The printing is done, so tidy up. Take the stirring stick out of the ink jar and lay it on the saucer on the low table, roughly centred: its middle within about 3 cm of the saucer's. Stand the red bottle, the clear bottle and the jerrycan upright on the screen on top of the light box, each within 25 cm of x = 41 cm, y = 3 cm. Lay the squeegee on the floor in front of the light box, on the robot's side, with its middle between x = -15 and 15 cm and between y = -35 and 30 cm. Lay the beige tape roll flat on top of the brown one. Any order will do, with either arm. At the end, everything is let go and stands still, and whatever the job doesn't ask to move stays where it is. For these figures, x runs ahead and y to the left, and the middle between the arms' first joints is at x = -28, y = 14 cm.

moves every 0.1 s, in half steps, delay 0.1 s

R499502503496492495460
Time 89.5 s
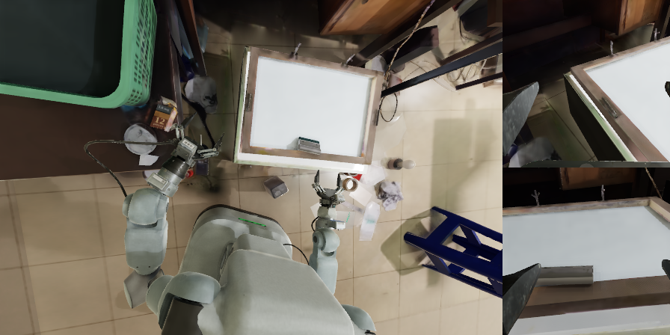C599 R613672236520525595598499480102e588648075 L487635281556526579581501442101e426650140

R498502507495484491460
R502502512490474484460
R503506514486466479474
R506504517485462475486
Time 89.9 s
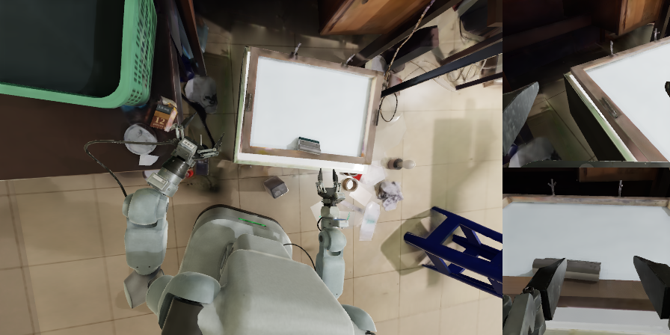C599 R611673238504531595599489499052e601645077 L487635281556526579581501442101e426650140

R506506517485462474494
R507506519485460474500
R507506519485460474500
R508506518485460474500
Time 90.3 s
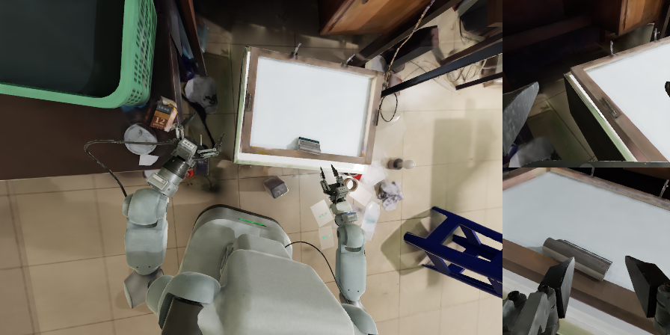C599 R610675241485541590593475527047e621640083 L487635281556526579581501442101e426650140

R506506517485460475500
R504508518483460474500
R505510520483460474500
R505508520485460475500
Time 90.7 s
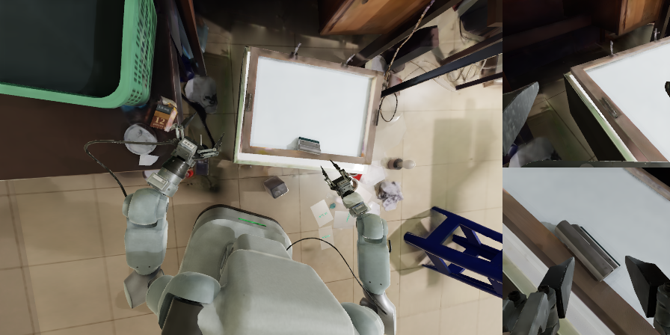C599 R610676245466557575571464560047e642630098 L487635281556526579581501442101e426650140

R507508519485460475500
R507506519485460474500
R507504521485460475500
R505504521486464479500
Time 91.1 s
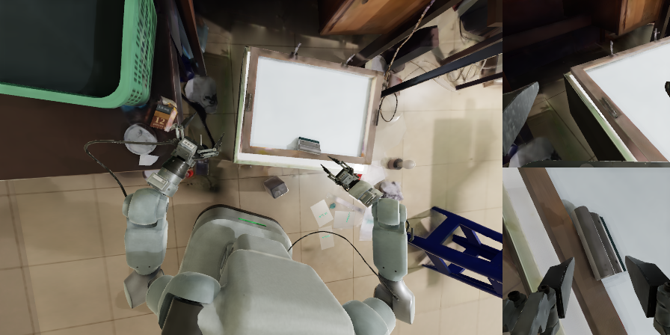C599 R610678247459571558546461580047e651626114 L487635281556526579581501442101e426650140

R505504521487468481500
R501502515491476486500
R502500512495484491500
R502504506496492495500
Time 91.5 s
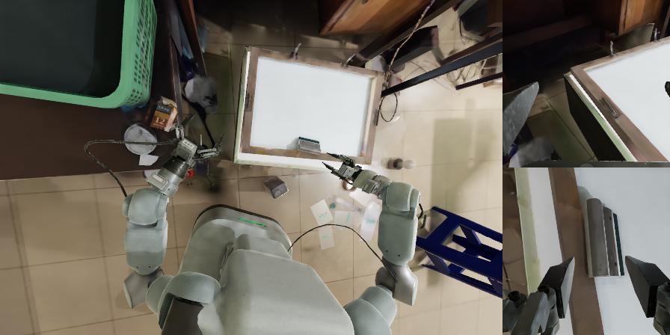C599 R610679249457580543523464590047e653628128 L487635281556526579581501442101e426650140

R501502504
hold
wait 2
R492516507
R486530513
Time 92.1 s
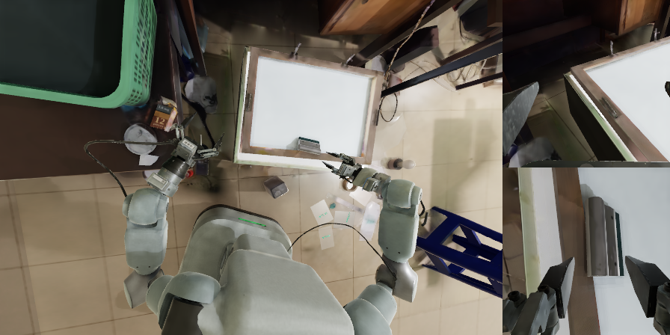C599 R610680251458581541520464591047e652629132 L487635281556526579581501442101e426650140

R472550522
R470562529502500499500
R466564529
R471558525
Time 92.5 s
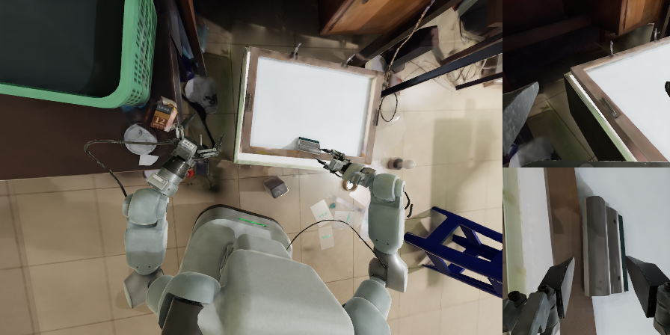C599 R605689256458581542520463591047e649634135 L487635281556526579581501442101e426650140

R479542518
R486528513
R494514508500500500460
R497504503500500500460
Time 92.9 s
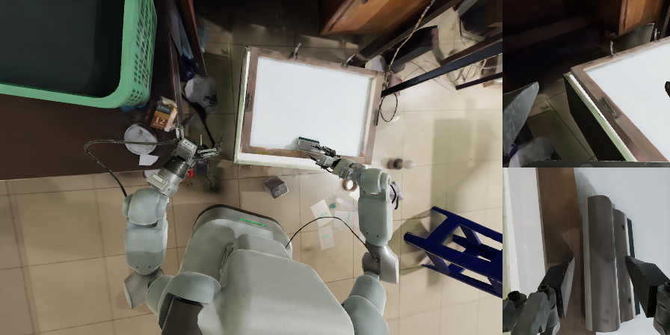C599 R601697259458581541520464591034e646638139 L487635281556526579581501442101e426650140

R503500501500500500466
R500500500500500500472
R500500500500500500472
R500500500500500500472
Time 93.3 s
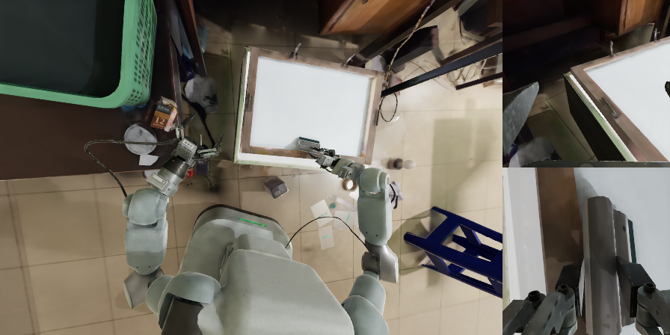C599 R601697259458581541520464591028e646638139 L487635281556526579581501442101e426650140

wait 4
R498476494
R496452489
R507434458
R515432427
R525466394
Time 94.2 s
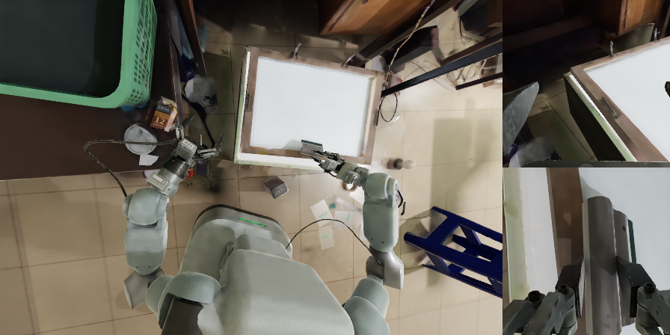C599 R603688250458581541521465591028e650631130 L487635281556526579581501442101e426650140

R525490381
R530506371
R530506373
R530514373
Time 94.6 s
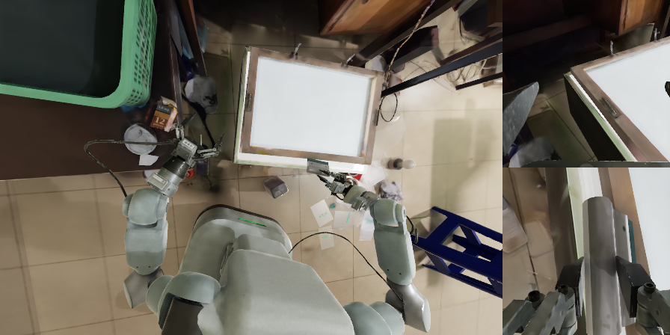C599 R608687229458580542521464591028e655612112 L487635281556526579581501442101e426650140

R526522379499496498490
R512520418
R512558424499496498490
R515586427508498499490
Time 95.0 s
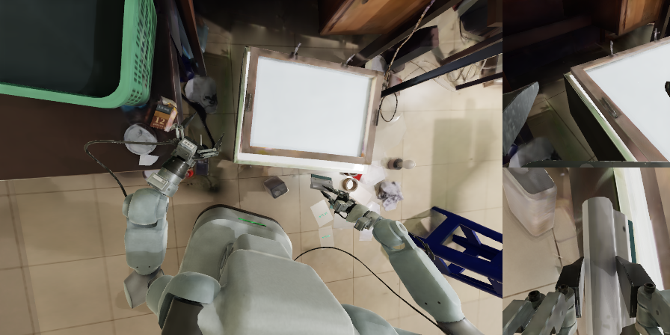C599 R613692209458579544518460590028e659574111 L487635281556526579581501442101e426650140

R518618443510500499490
R513628476515500499490
R509630497516502499490
R517626507516502497490
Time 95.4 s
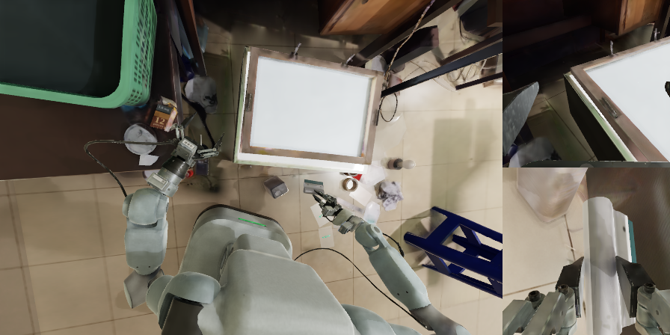C599 R615714201458576550516452586028e658590105 L487635281556526579581501442101e426650140

R518626509518502498490
R521628505518502498490
R519632500516502497490
R520632502516502497490
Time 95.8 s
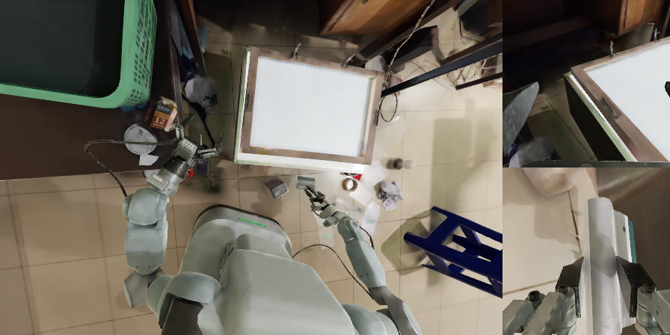C599 R617743202459568560513439578028e645624097 L487635281556526579581501442101e426650140

R519616500512502498490
R520602495508502497490
R518570498
R512546498e496524531
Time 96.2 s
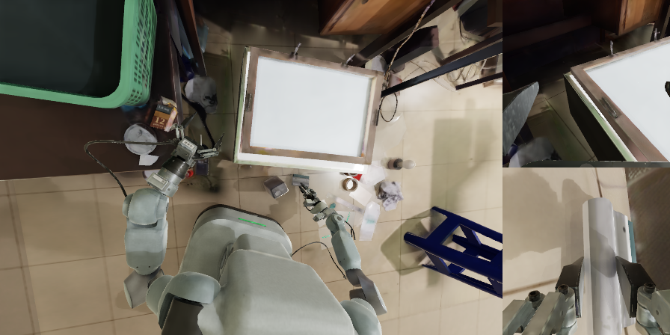C599 R618762202459564565512433574028e636640101 L487635281556526579581501442101e426650140

R509520501e507506521
R504506501
hold
hold
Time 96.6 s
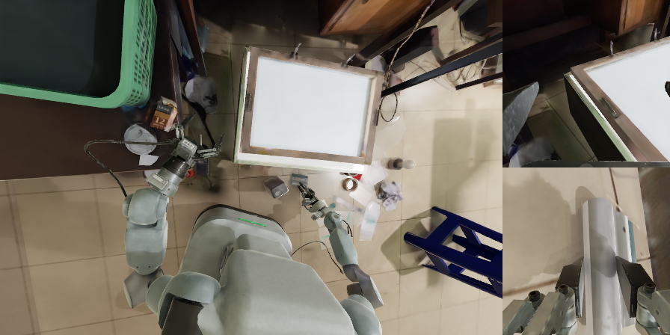C599 R619766203460564565513433573028e635643104 L487635281556526579581501442101e426650140

hold
hold
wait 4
R500500500502500499514
R500500500502500499509
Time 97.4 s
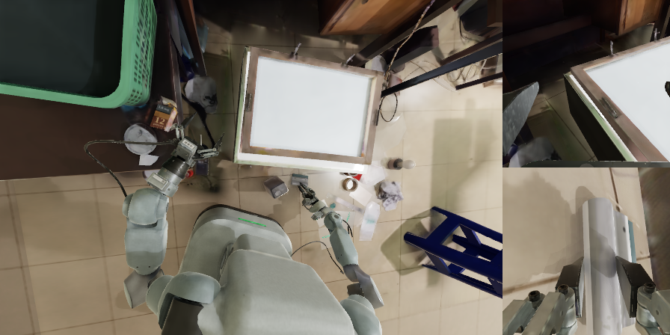C599 R619766203460564565513433573028e635643104 L487635281556526579581501442101e426650140

R499502498500500500507
hold
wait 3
R504484488500500500510
R513466476500500500510
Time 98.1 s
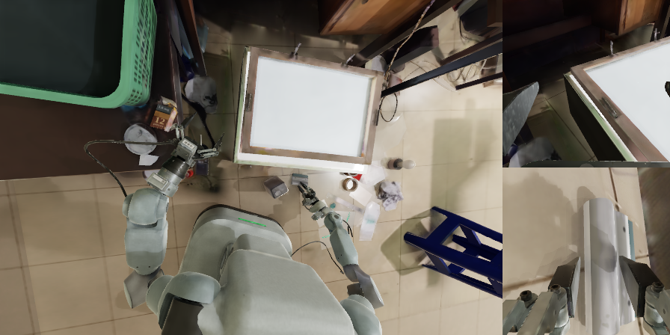C599 R619766202460564566513433573037e636641103 L487635281556526579581501442101e426650140

R522436467498498501506
R522414465496496499500
R506394475487490500540e569382487
R487382487480486503540e572370507
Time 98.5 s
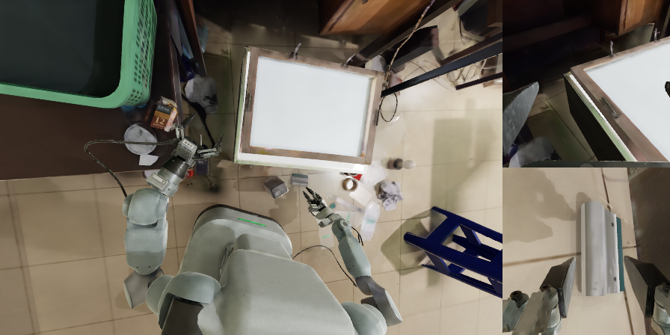C599 R625750193459568560512438578056e645625099 L487635281556526579581501442101e426650140

R468376505473480503540
R455380511467476503526
R450376528468476500515
R447380531470476498506
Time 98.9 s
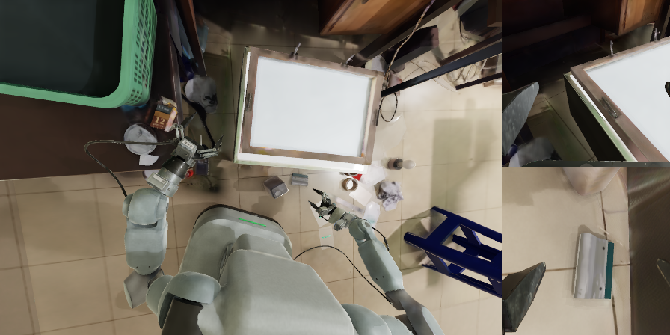C599 R620730193452579539502457590097e655607102 L487635281556526579581501442101e426650140

R428394536470472498500
R419404543472470497500
R403420555475470496500
R399438558478470493500
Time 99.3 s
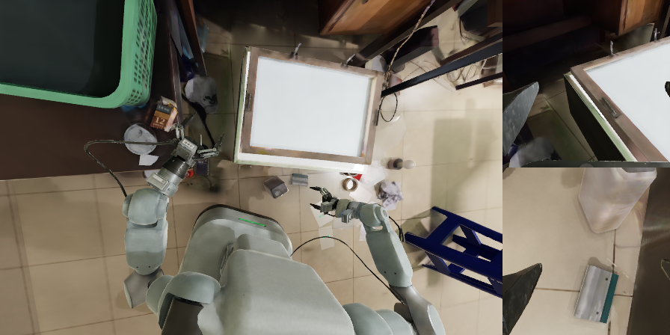C599 R605710198451587504480485597100e655615113 L487635281556526579581501442101e426650140

R399456552484472495500
R412468545485474494500
R436480530488482496500e502510603
R459488523492488496500
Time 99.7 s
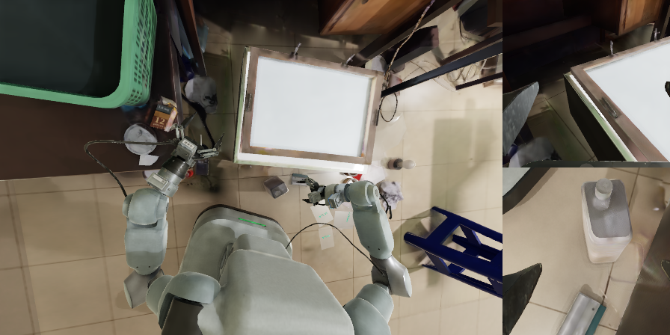C599 R588703206455588486465497593100e651631131 L487635281556526579581501442101e426650140

R486496509497494497500
R493498505e505490515
Re506490504
hold
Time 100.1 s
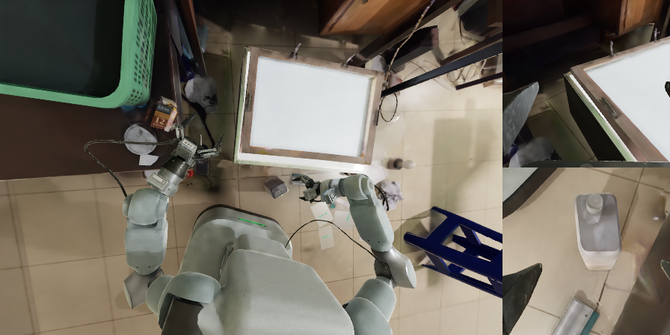C599 R584702208456588482461499592100e652629140 L487635281556526579581501442101e426650140

hold
hold
R493516498
R484532495500496500500
R468556488498494501500e495504523
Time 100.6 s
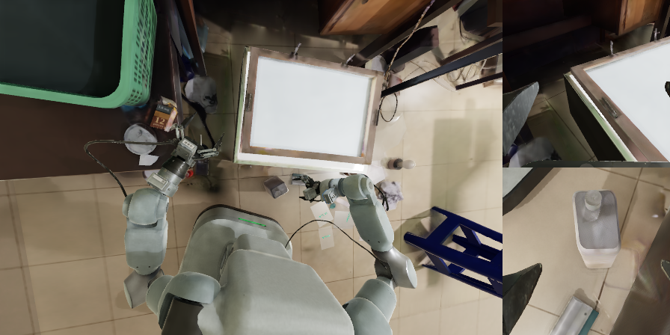C599 R583705208457589482460499592100e652629141 L487635281556526579581501442101e426650140

R460570488498494501500e495504529
R463576483497494499500
R462576481
R463570479
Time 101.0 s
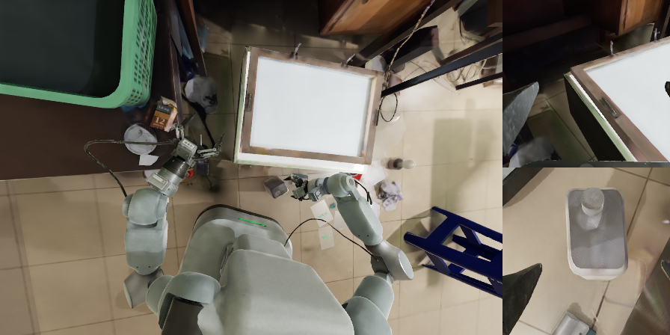C599 R576720206458589481457499590100e650632144 L487635281556526579581501442101e426650140

R468564479e491510516
R475546488e498500518
R486532490
R491516499500500500460
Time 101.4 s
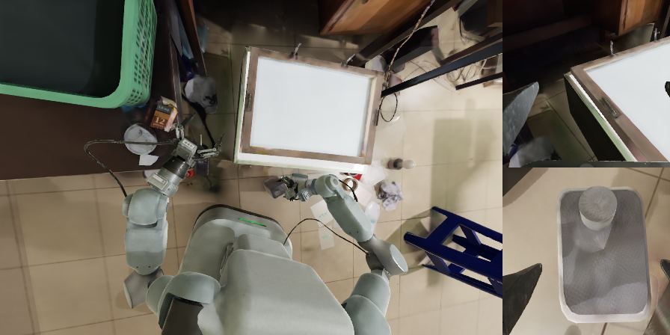C599 R571730203458588480457500590100e648634146 L487635281556526579581501442101e426650140

R495506498500500500460
R497502499500500500460
R497500499500498500460
R497500499500498500460
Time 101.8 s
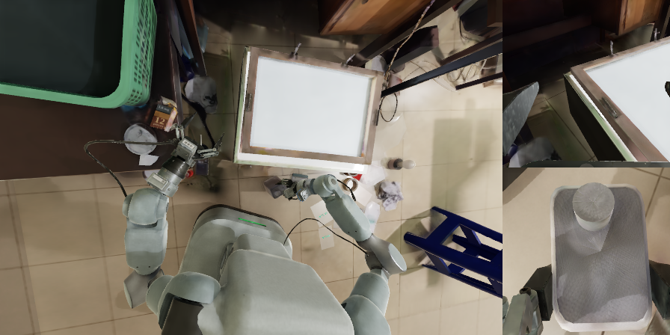C599 R571731203458588480457500590063e648635147 L487635281556526579581501442101e426650140

R497500497500500500460
R497500499500500500460
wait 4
R503476501500504500490
R506452504500510500490
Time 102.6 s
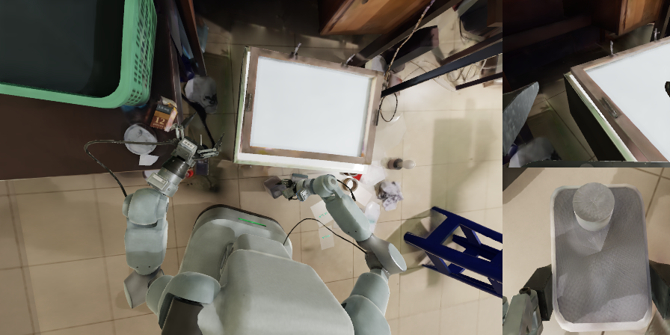C599 R570731202458589480458500591063e649634146 L487635281556526579581501442101e426650140

R513412513501516502490
R517386524503522501490
R518370528504524501490
R517366526504524501490e535430473
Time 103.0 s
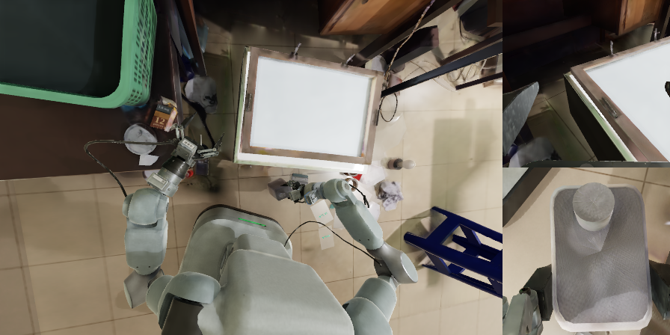C599 R573714203456588484470502596063e653627141 L487635281556526579581501442101e426650140

R517364524506524500490e533426474
R520366523506524498490
R518366521504524501490
R519364523504524501490
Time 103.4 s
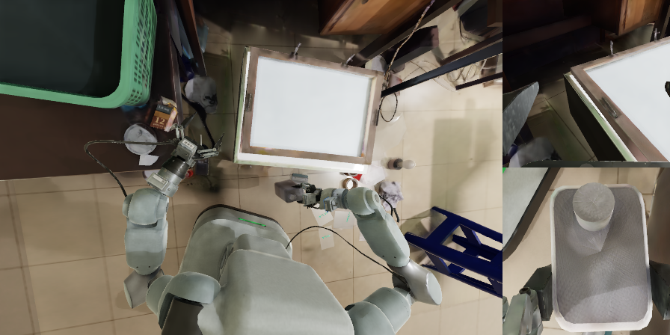C599 R577688206453588493489502599063e659614136 L487635281556526579581501442101e426650140

R528368531506526498490
R533372540506528498490
R549392563506530498490e511450501
R561412585504532499490e509456514
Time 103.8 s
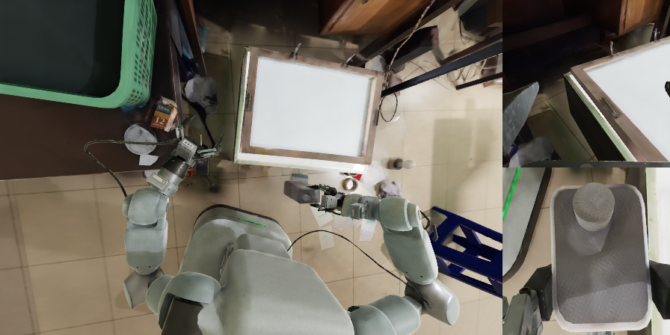C599 R582663212453588503508501600063e662605133 L487635281556526579581501442101e426650140

R578448604504534499490
R580472610503530501490
R578488610500528500490
R580492614502528499490
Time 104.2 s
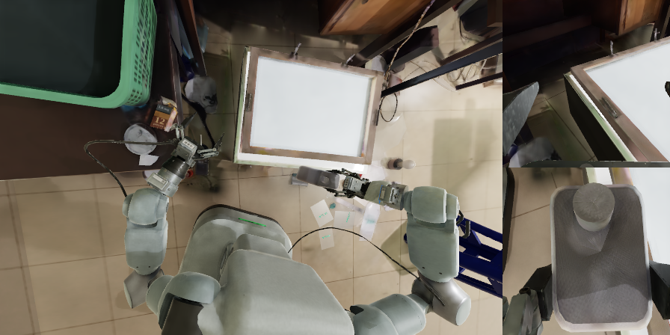C599 R596654231456589513529500596063e662601139 L487635281556526579581501442101e426650140

R579492612503528501490e499484551
R581492612501530502490e497476552
R585492612502528499490
R582492614503528501490
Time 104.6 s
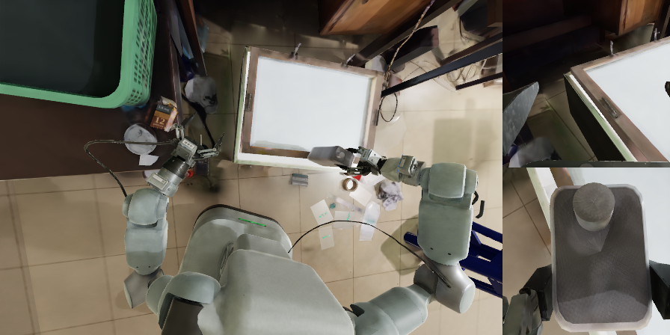C599 R614655256460589522549500587063e661599152 L487635281556526579581501442101e426650140

R581494612503528501490
R583498611503528501490e483478567
R557530573503520501490e489488542
R536562536502512499490
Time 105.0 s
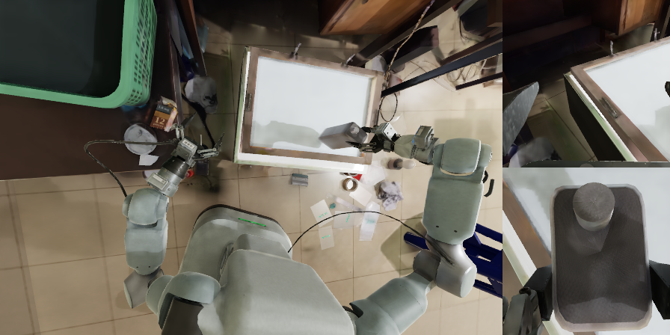C599 R626657274464589529561500579063e658599163 L487635281556526579581501442101e426650140

R512562511
R499540504
R498506507
R502500506e501490502
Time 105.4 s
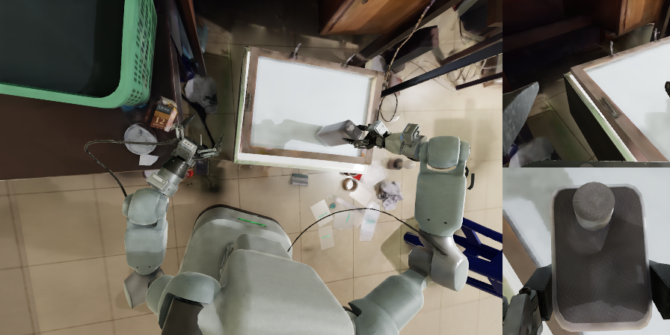C599 R629667277465589530564500577063e657601164 L487635281556526579581501442101e426650140

R501500504e501490504
R504500501
R504500501
R506500500
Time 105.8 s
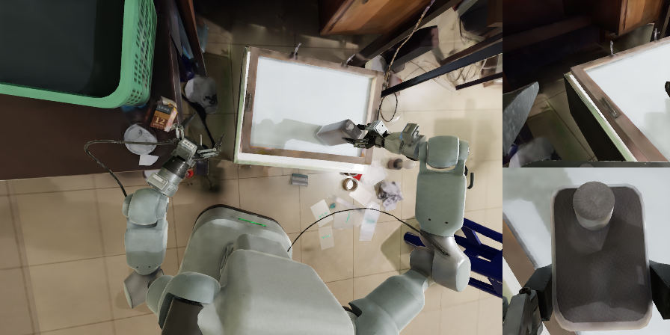C599 R628667277464588530564500577063e657600165 L487635281556526579581501442101e426650140

R504498501
R504498501
R504500501
R504500501
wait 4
R500498500500500500532
R500500500500500500532
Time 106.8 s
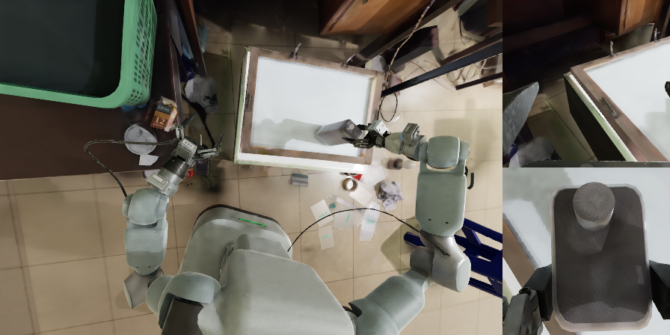C599 R629667277464588530564499577066e658600164 L487635281556526579581501442101e426650140

R500500500500500500528
R497500499498498501510
hold
R496498501
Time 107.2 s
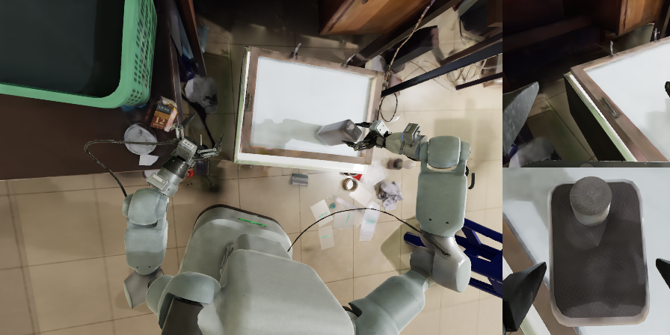C599 R630667277465589530564500577094e658600164 L487635281556526579581501442101e426650140

R494500500
R496500499
R504478494
R513458487
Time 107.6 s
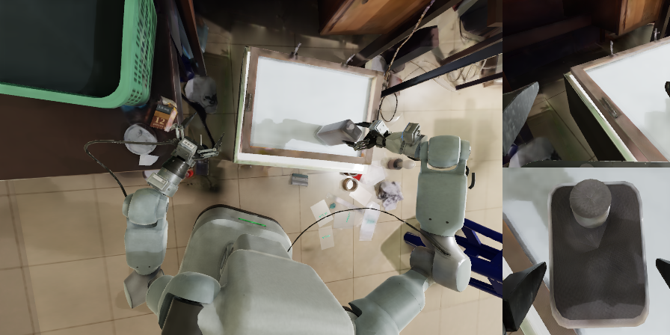C599 R629667277464589529564500577094e658599164 L487635281556526579581501442101e426650140

R528424482
R536406475
R551408457504510499460e522446442
R563424438504518501460e526452415
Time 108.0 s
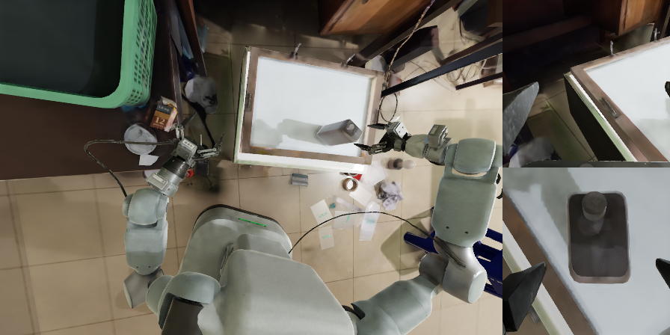C599 R635649271464588531566500575084e660593156 L487635281556526579581501442101e426650140

R573480418504526499460
R569522411504532501477
R563546402503534503489
R563546406505536502500
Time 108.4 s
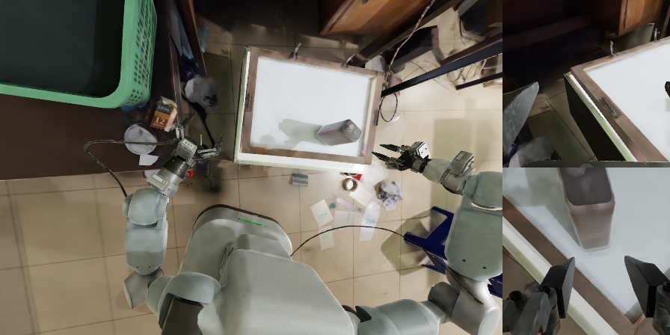C599 R652650254472586542582498558043e663589133 L487635281556526579581501442101e426650140

R562552404503536501500e486478380
R562554403501536502500
R563550406503536501500
R563554406503536501500
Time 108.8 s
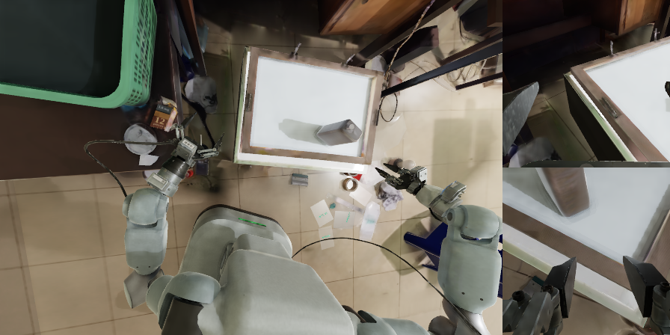C599 R664658238482585550593498536043e661586112 L487635281556526579581501442101e426650140

R562562409503534501500
R560564411503532501500
R561572413501532502500
R562576417501532502500
